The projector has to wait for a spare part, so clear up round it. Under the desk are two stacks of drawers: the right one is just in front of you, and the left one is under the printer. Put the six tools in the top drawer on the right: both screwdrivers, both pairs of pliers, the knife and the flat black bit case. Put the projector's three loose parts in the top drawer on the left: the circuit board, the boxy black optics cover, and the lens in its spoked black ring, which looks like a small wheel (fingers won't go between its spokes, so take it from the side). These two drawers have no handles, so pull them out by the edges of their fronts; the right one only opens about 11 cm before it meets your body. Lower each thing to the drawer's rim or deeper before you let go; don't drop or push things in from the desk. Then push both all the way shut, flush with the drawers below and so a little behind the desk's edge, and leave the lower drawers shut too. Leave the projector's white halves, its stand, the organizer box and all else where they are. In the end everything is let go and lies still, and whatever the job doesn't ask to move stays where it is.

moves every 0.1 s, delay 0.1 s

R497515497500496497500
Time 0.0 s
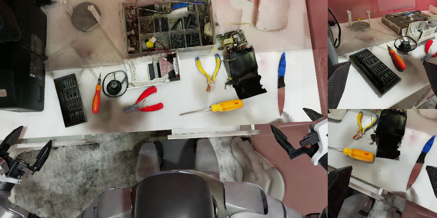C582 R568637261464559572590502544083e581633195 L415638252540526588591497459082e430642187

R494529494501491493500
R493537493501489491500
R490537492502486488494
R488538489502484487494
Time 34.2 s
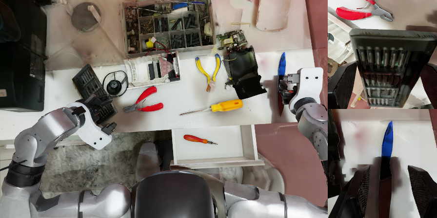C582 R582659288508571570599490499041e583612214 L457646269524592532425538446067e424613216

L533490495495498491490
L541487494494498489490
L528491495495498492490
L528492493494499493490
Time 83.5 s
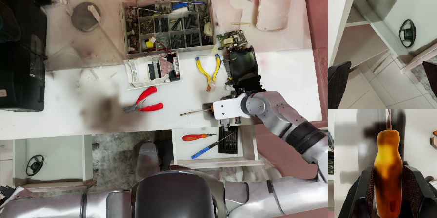C582 R539673271465593510485484597030e576606232 L380665213460578549552563442081e425611210

R499484498
R501474496500501501490
R503468495501504501490
R502478495501503501490
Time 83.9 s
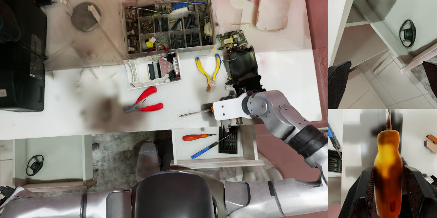C582 R539664270465593510485484598030e577606230 L380665213460578549552563442081e425611210

R501490497
R501498499
R500498501
R500498501
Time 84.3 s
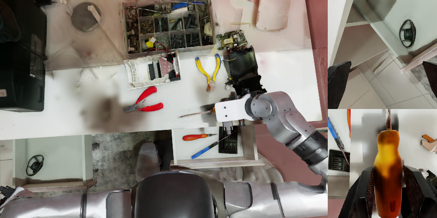C582 R539663269466594509485485598030e578607228 L380665213460578549552563442081e425611210

R500498502
R500498502
R500499501
R501499501
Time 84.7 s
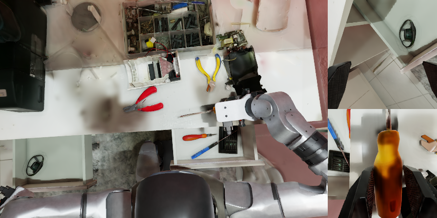C582 R539663269465593510486484598030e578607227 L380665213460578549552563442081e425611210

hold
hold
hold
R506498487501500502490
R512496473503500504490
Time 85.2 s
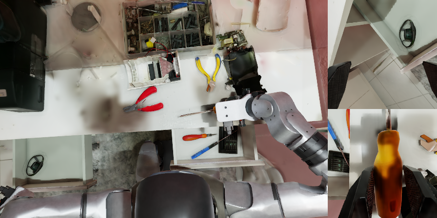C582 R540662269463592512488482598030e580610223 L380665213460578549552563442081e425611210

R515497465504499504490
R514504463503497503490
R514510464503496503490
R514513464502495503490
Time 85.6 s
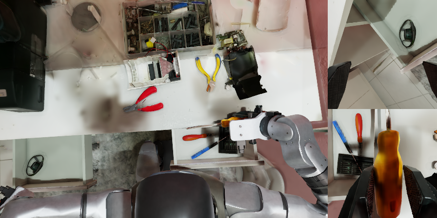C582 R545662256455588516491477597030e584623208 L380665213460578549552563442081e425611210

R510521468502495502490
R505528470502496501490e486507462
R502531472501497501490e486502467
R498534479499498500490
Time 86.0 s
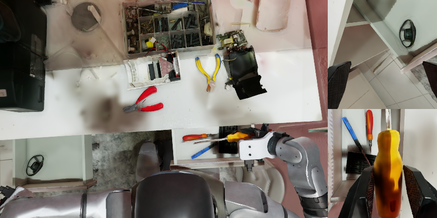C582 R549670246452586519491473596030e581631194 L380665213460578549552563442081e425611210

R495538486498499498490
R495533488496499498490
R494532489495500498490
R494533491495501498490
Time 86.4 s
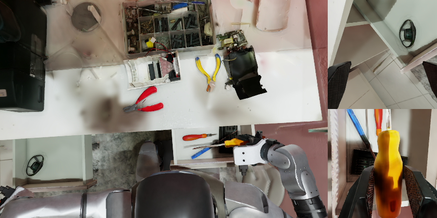C582 R549681244454587520491474596030e579632191 L380665213460578549552563442081e425611210

R494533490494501497490
R494530490493500497490
R495525490494499497490
R495522490494499497490
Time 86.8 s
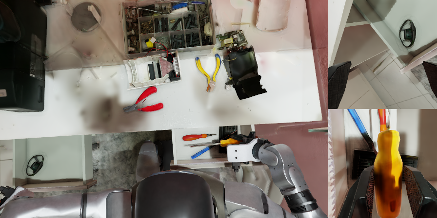C582 R547691244457588519494477597030e579635193 L380665213460578549552563442081e425611210

R496514490495498498490
R497507491496498499490
R498503492497497499514
R497501493498497499513
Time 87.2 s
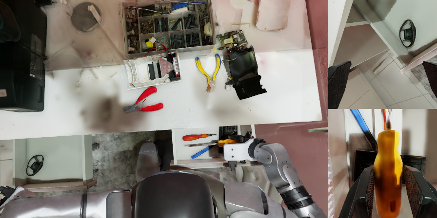C582 R547694244459590517495479598031e580637195 L380665213460578549552563442081e425611210

R497501493498497499510
R497501493498497500500
R497501494
R498500496
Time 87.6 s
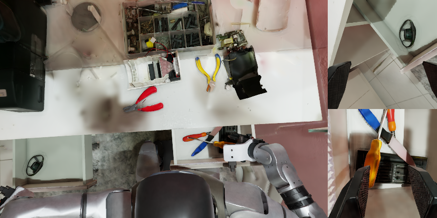C582 R547694243459590515493480598041e580636195 L380665213460578549552563442081e425611210

R501479499498498500500
R503458502498498501500
R500443512498496502500
R496441521498495503500e511481524
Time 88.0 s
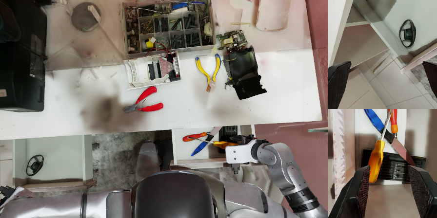C582 R547681244458590509488484598041e582630199 L380665213460578549552563442081e425611210

R490444527496494503500e513477541
R486447530494494505500
R491466521496498504500
R497484509497502504500
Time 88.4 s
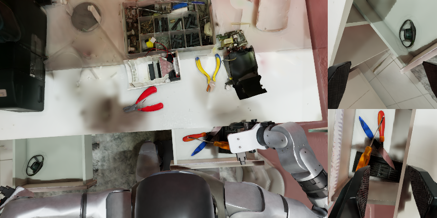C582 R543667252456590501479488597041e585625208 L380665213460578549552563442081e425611210

R501495503499503502500
R501497504
R501497504
R501497504
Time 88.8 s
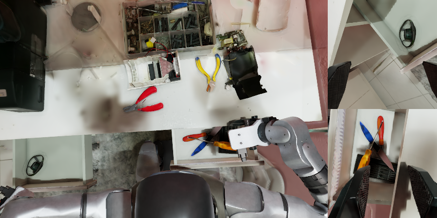C582 R543666251455589500480490598041e585623210 L380665213460578549552563442081e425611210

R501498504
R501499502
hold
hold
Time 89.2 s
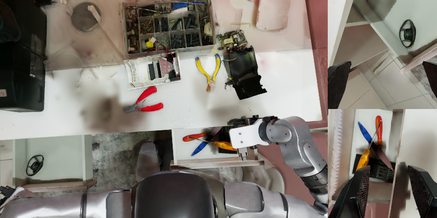C582 R544666252455589501481489598041e585624210 L380665213460578549552563442081e425611210

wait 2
R500499501500501501500e500501500
R499499503500502502500e500503500
R496499505501503504500e500505501
R494500506500505507500e500508501
R492499509500507509500e500510501
R490498512500508511500e500513503
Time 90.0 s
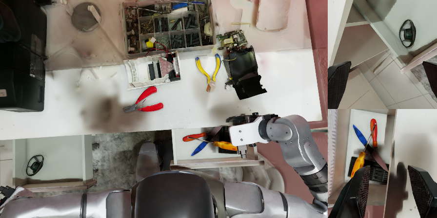C582 R542664255450586505485486598041e585625212 L380665213460578549552563442081e425611210

R488498513500509513500e500515504
R486498514499509515500e499518505
R484498515498509516500e499519508
R481497516498508516500e498519512
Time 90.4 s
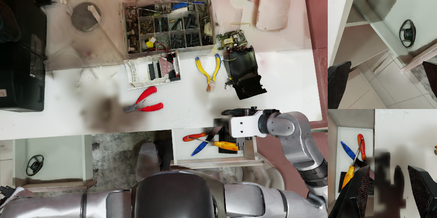C582 R536662262436576514499481598041e585631215 L380665213460578549552563442081e425611210

R478497516496507517500e497519515
R475496516495505517500e495519518
R472497515494504516500e494518522
R469497513493502515500e492517524
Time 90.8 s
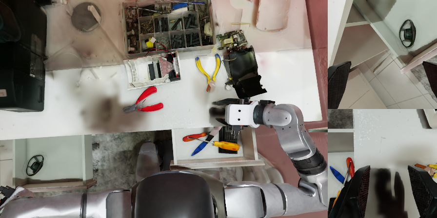C582 R529659269425564517508483598041e583637221 L380665213460578549552563442081e425611210

R466497511492500514500e491515527
R464496509492498512500e489512529
R463497506491496510500e487508531
R462497503491494507500e485505532
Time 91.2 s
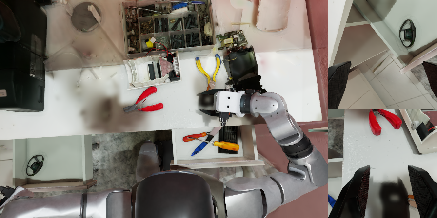C582 R517656274416552512508490599041e580640232 L380665213460578549552563442081e425611210

R461498500492493504500e483501533
R461499497492492501500e482498533
R463502494493491498500e480494532
R465503492494491495500e479491530
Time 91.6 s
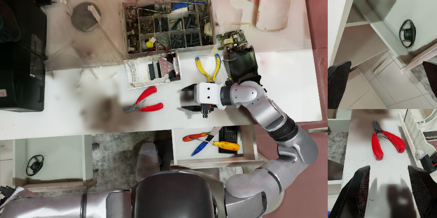C582 R503654275414551501499497600041e574639244 L380665213460578549552563442081e425611210

R469505491495491493500e479488528
R472505490497492491500e479485526
R476507490498493489500e479483523
R480507490499493489500e479483520
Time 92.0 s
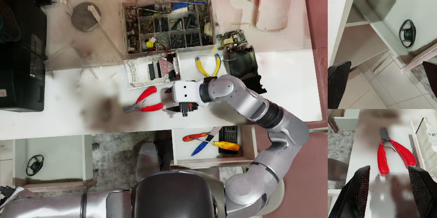C582 R494655273420559492490499600041e567634253 L380665213460578549552563442081e425611210

R484508492500494488500e480483517
R487508493501495489500e482483514
R490507495502496489500e483483512
R492506495502496490500e485486509
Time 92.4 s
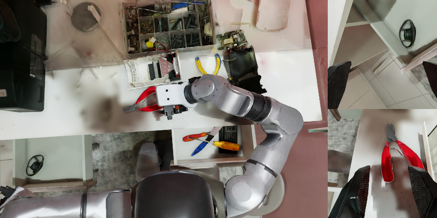C582 R490657271429570489485500599041e561628258 L380665213460578549552563442081e425611210

R494504496503497492500e487488507
R495503497502497494500e490491505
R496501498502498496500e493494504
R496500498e495497503
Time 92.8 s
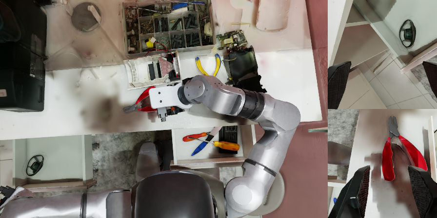C582 R489659271435576490483499599041e558625260 L380665213460578549552563442081e425611210

R496498497
R495497497
R495497497
R495497498
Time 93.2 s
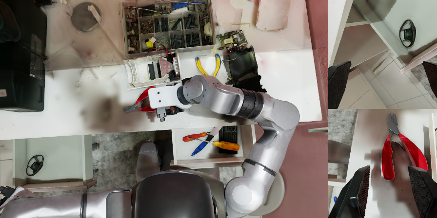C582 R489659271436576490483499599041e558624260 L380665213460578549552563442081e425611210

R496498498
R498498499
hold
hold
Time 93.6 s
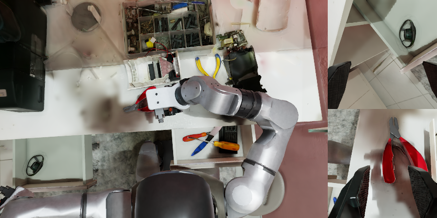C582 R488658270436576490482498598041e556624261 L380665213460578549552563442081e425611210

hold
R494514499499499497500
R488527498498499494500
R486536499498500492500
R492534503500502494500
